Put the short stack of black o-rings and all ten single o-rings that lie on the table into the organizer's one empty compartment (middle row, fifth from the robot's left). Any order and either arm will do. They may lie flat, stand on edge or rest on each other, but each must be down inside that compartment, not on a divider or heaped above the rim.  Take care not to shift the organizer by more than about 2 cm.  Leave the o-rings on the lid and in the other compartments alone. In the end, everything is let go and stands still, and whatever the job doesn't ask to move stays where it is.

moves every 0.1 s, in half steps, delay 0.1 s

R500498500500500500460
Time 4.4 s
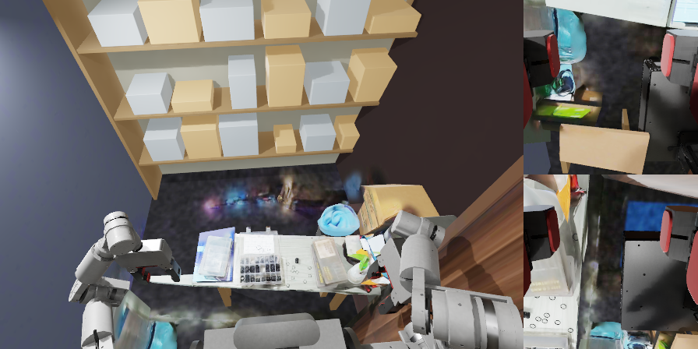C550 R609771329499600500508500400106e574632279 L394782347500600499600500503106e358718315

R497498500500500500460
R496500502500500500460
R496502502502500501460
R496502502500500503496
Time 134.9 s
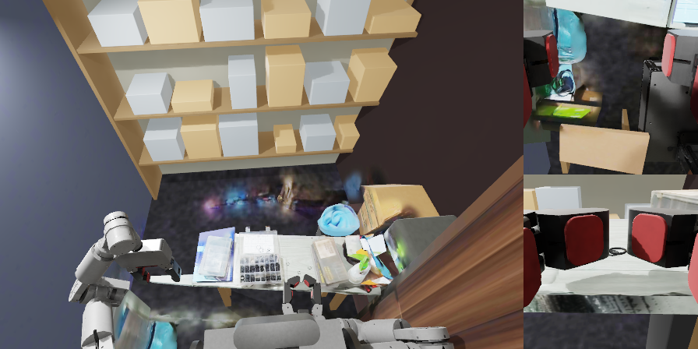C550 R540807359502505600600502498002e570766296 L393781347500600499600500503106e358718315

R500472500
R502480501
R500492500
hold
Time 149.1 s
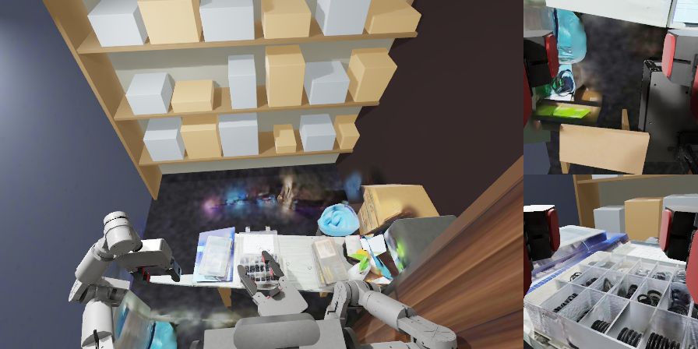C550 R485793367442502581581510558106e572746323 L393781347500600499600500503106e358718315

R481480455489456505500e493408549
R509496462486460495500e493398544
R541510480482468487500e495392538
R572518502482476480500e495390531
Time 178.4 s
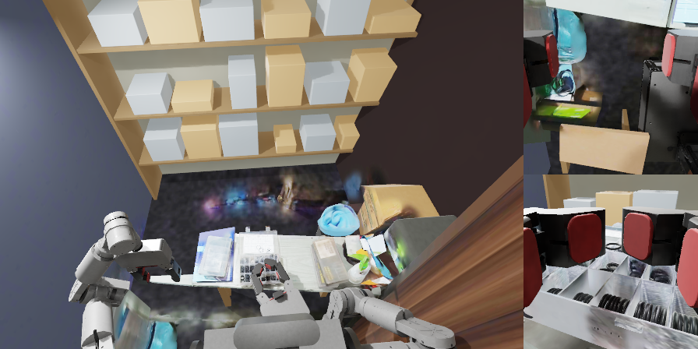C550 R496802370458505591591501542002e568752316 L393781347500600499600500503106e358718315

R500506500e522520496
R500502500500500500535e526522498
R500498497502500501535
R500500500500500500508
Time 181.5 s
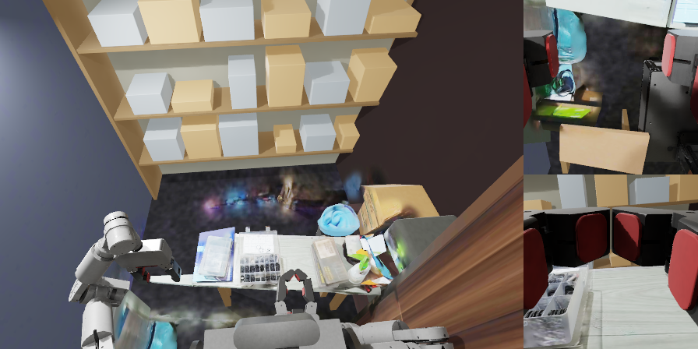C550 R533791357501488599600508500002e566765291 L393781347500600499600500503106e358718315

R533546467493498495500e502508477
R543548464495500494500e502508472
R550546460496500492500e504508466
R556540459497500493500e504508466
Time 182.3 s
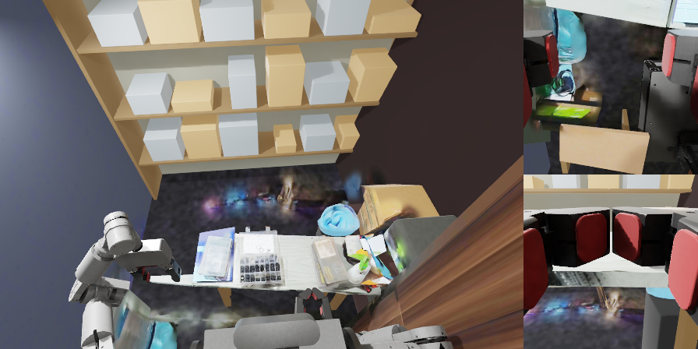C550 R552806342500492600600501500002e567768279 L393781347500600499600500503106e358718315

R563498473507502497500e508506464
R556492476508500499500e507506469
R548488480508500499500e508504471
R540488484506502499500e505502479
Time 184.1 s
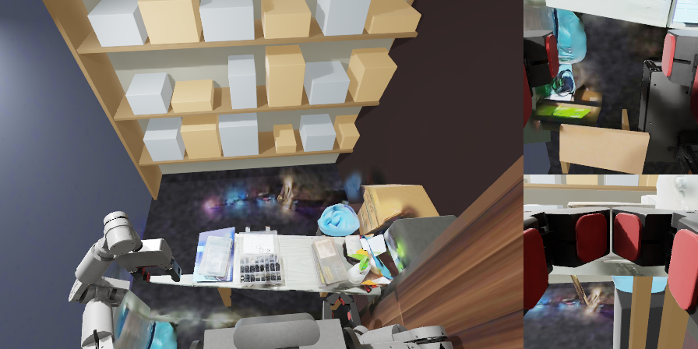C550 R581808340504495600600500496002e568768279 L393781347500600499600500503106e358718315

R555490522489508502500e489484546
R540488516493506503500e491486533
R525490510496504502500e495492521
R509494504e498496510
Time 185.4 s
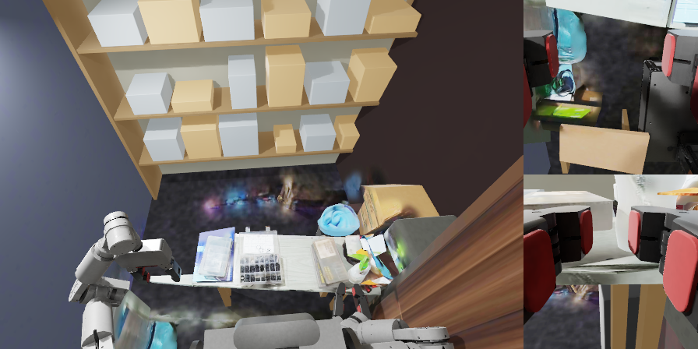C550 R592808346509503600600502491037e567765288 L393781347500600499600500503106e358718315

R500522500497500500511
R500518500
R501516498
R501512498500500500510
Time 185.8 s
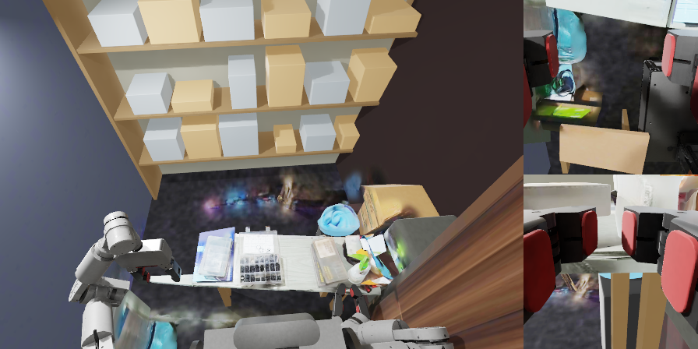C550 R592812346509504600600502491043e567766287 L393781347500600499600500503106e358718315

R500510500
R500506500500500500460e511506505
R501504498500500500463e511504505
R500500500500500500500
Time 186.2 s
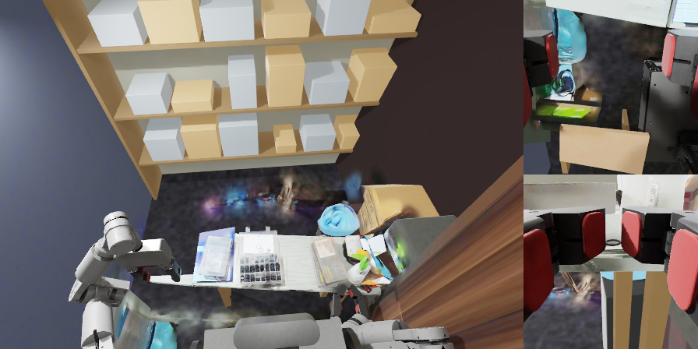C550 R591812346509503600600502491002e568767286 L393781347500600499600500503106e358718315

R500500500500500500500
R501504498
R501504498
R500492500
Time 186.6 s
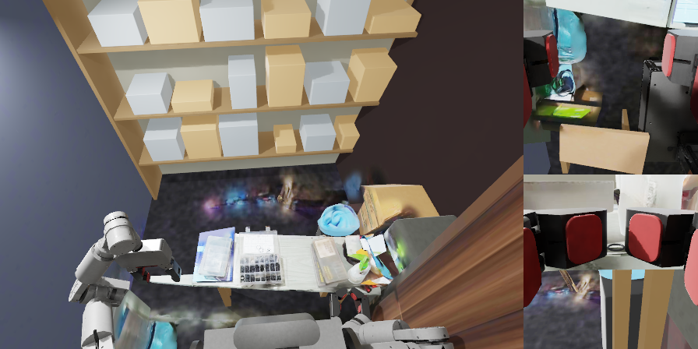C550 R592812346509503600600502491002e569767287 L393781347500600499600500503106e358718315

R500484500497500500500
R503478500507500497500
R504474501520500497500
R506474499524500497500
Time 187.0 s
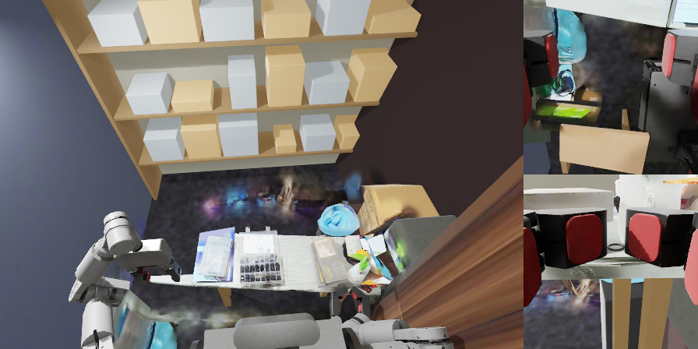C550 R591809346509499600600502491002e569767287 L393781347500600499600500503106e358718315

R506476495521500498500
R504486498513500499500
R501496498
hold
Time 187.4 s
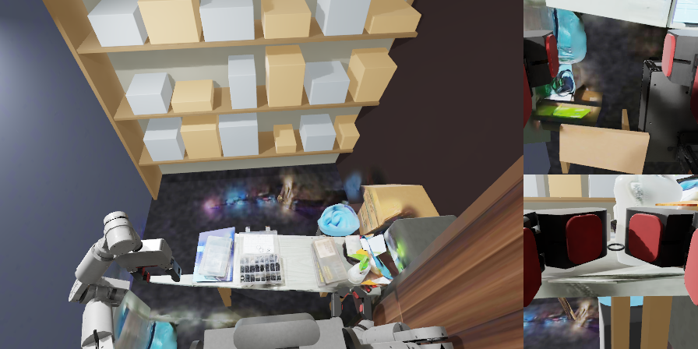C550 R592805346509487599600502491002e573770281 L393781347500600499600500503106e358718315

hold
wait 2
R453506477499492509500e490498476
R368510427498478528500e476494427
R351502413499476533500e472492414
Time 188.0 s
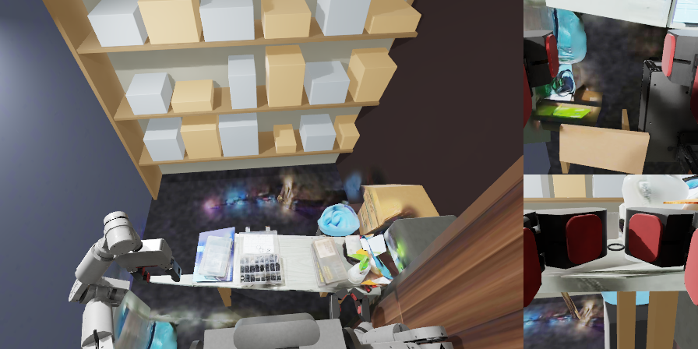C550 R585806342505488599600506496002e572770278 L393781347500600499600500503106e358718315

R422496450500488517500e485494455
R485500487
hold
hold
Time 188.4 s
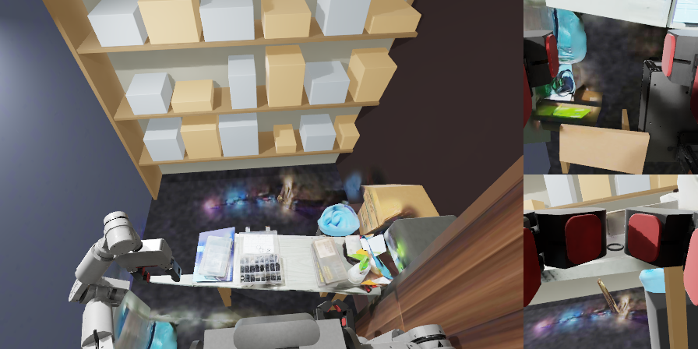C550 R570806332498488599598518504002e569769268 L393781347500600499600500503106e358718315

hold
R496500502e495498507
R483502510497498498500e495498514
R467506519496496495500e494498525
R450504526499496494500e495498528
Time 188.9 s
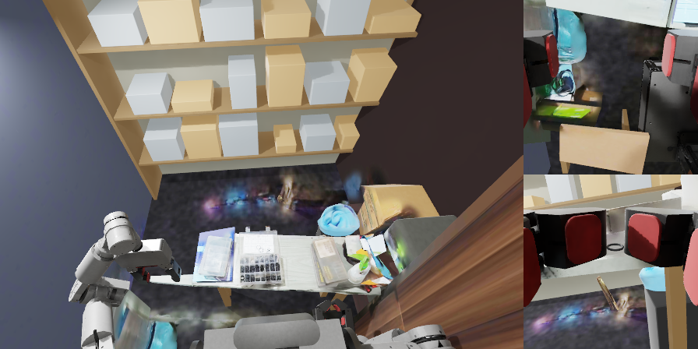C550 R568807334497490599599516504002e569769270 L393781347500600499600500503106e358718315

R434502534499494494500e495496535
R424494539499492494500e493494544
R417486542502490494500e493492549
R412476546505490493500e493490549
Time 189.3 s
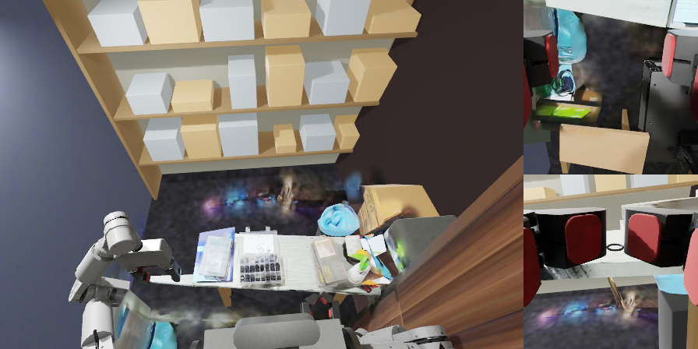C550 R554806341492491599599511509002e568768278 L393781347500600499600500503106e358718315

R410464544506490495500e493488549
R417454542508490496500e493486549
R425448538510492497500e495486545
R431444535508494499500e496486541
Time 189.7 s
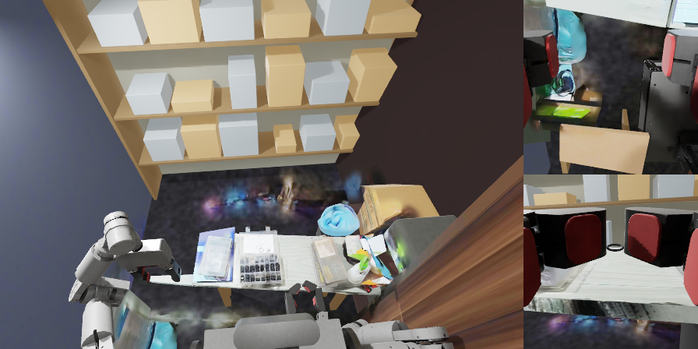C550 R536798350485486598599506516002e566766287 L393781347500600499600500503106e358718315

R444448527508494499500e496486534
R459458520508494499500e497490525
R478476511e498494513
R492490504e499498504
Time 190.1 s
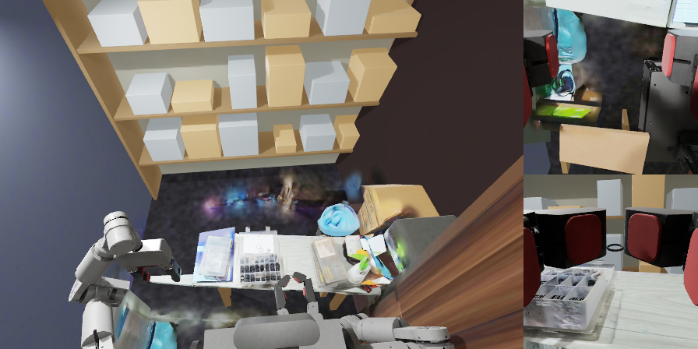C550 R526789355481481596598504520002e566763294 L393781347500600499600500503106e358718315

hold
hold
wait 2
R484510516497498498500e499494512
R447538548485490494500e497476547
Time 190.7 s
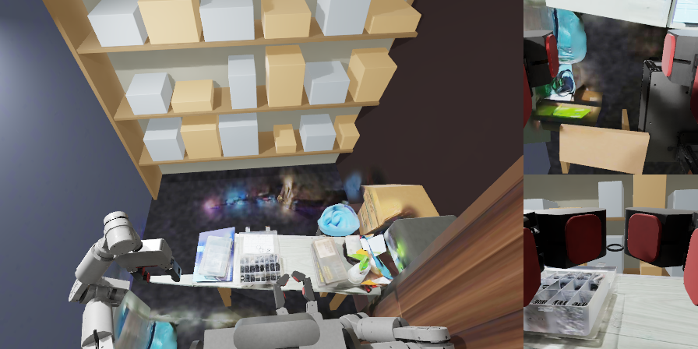C550 R525789356480481596598503521002e565762296 L393781347500600499600500503106e358718315

R402558573474478489500e494452581
R374554568471472489500e493436593
R374532543474470492500e494434581
R410512520485478494500e496452554
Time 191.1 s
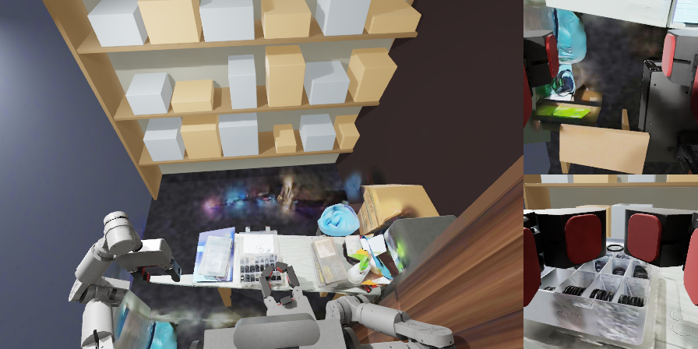C550 R501800369462503592593501538002e564753310 L393781347500600499600500503106e358718315

R461500507495492497500e499480522
R492498504
hold
hold
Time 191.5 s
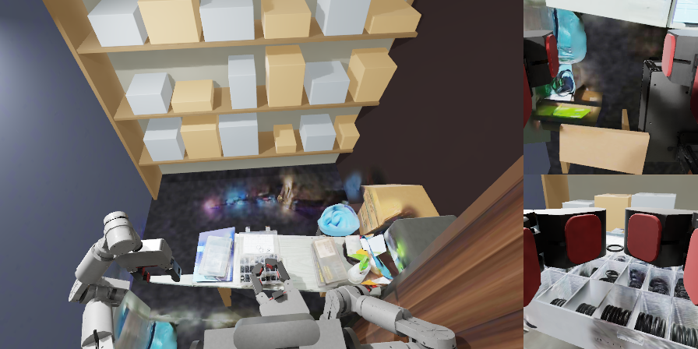C550 R496799370459505591591501541002e564748315 L393781347500600499600500503106e358718315

hold
R500504497
R498510496
R498510496
R498510496e527524500
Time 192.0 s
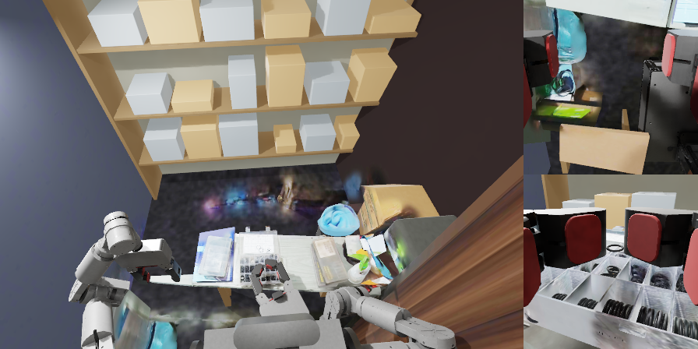C550 R496800370459505591591501541002e564750315 L393781347500600499600500503106e358718315

R498508496e533528501
R500510497
R498504499
R500504500
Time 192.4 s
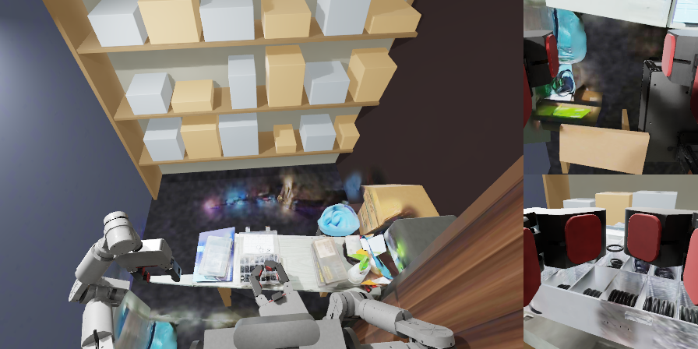C550 R496802369459505591591501541002e568754314 L393781347500600499600500503106e358718315

R500504500e523514502
R500502500500498500535e525518503
R500498500499498502535
R502500501500500500509
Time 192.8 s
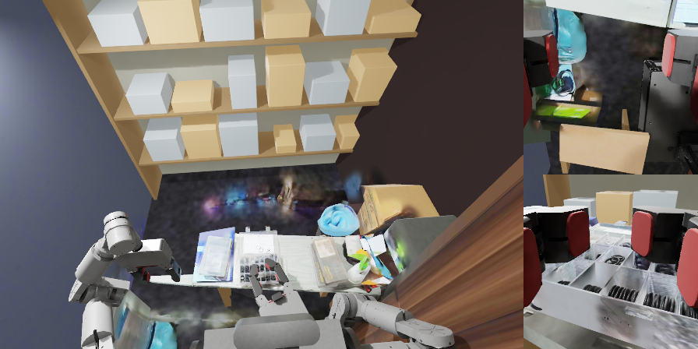C550 R496803368458505591591501542036e571756314 L393781347500600499600500503106e358718315

R500498500500500500505
R500488500500500500540e517508504
R500478500500500500540e519506508
R498484499500500500537
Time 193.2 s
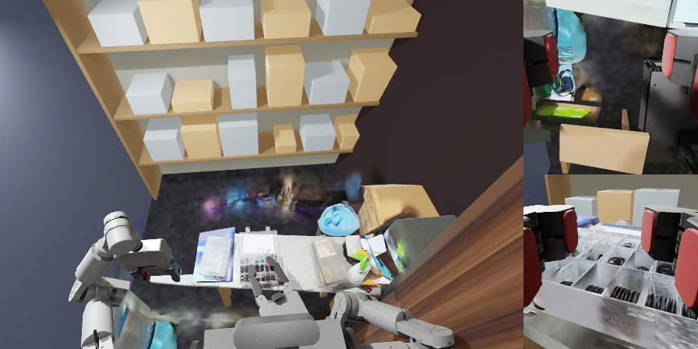C550 R495801368458506591591501542070e573756315 L393781347500600499600500503106e358718315

R500496500500500500540
R500500500500500500512
hold
hold
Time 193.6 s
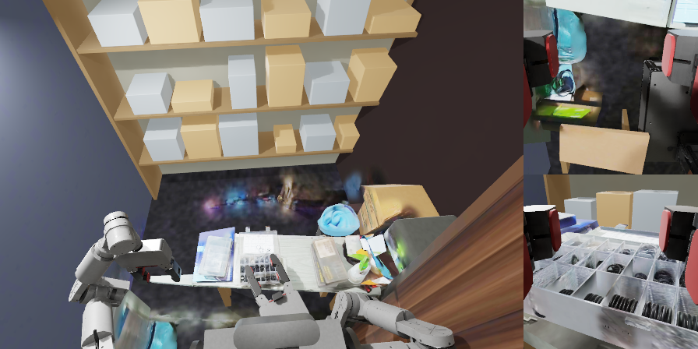C550 R496800368458506591591501542106e573756315 L393781347500600499600500503106e358718315

R501498496500500503500e497498498
R502490484502496504500e488492499
R506484475504490505500e482482505
R510474468505488506500e475476504
R517462473510486507500e470472501
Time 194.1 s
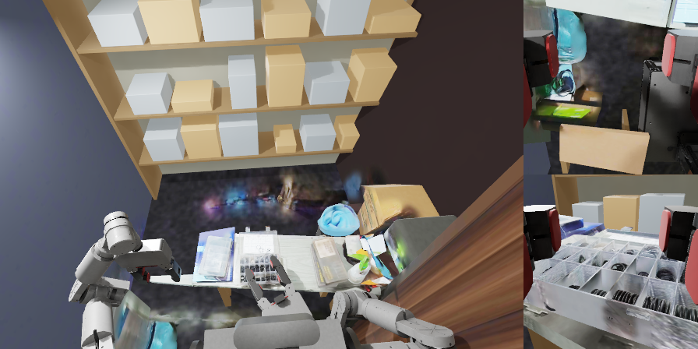C550 R497797363453502588588503547106e570753315 L393781347500600499600500503106e358718315

R519456479513486506500e470472501
R519454487515486503500e473474500
R516458492513488502500e480480501
R511472498509494501500e490488500
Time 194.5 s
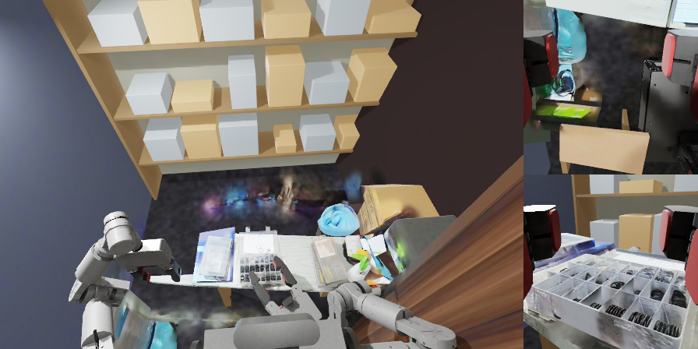C550 R501789360444493583583502556106e565749316 L393781347500600499600500503106e358718315

R504488498e496496499
hold
hold
hold
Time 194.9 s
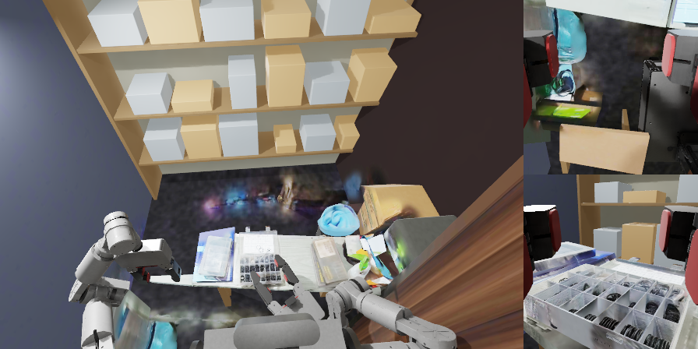C550 R501787360444491582582501557106e564748316 L393781347500600499600500503106e358718315

hold
hold
hold
hold
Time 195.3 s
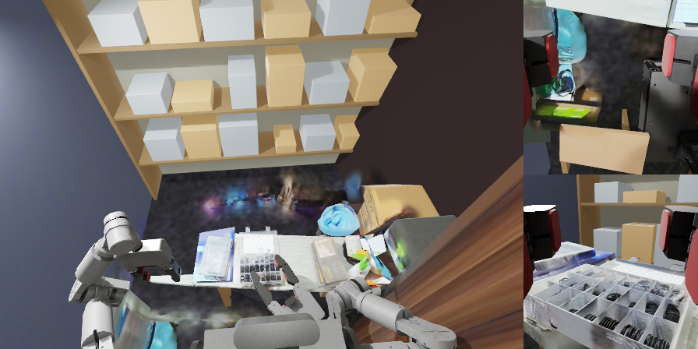C550 R501787360444491582582501557106e564748316 L393781347500600499600500503106e358718315

hold
hold
hold
hold
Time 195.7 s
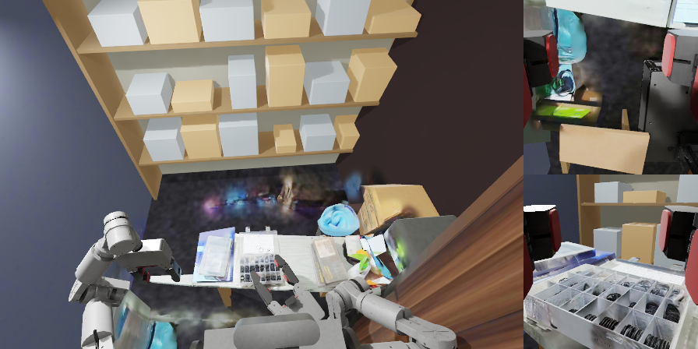C550 R501787360444491582582501557106e564748316 L393781347500600499600500503106e358718315

hold
hold
hold
hold
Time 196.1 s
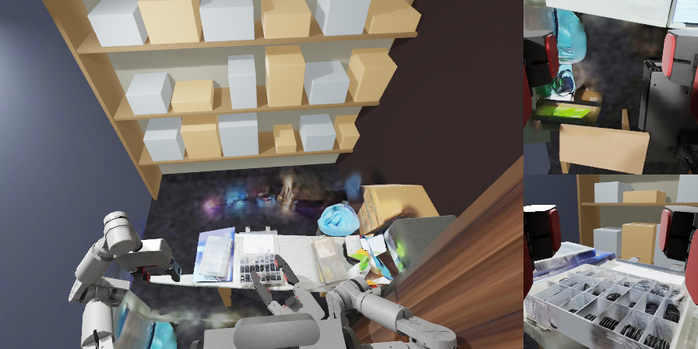C550 R501787360444491582582501557106e564748316 L393781347500600499600500503106e358718315

done
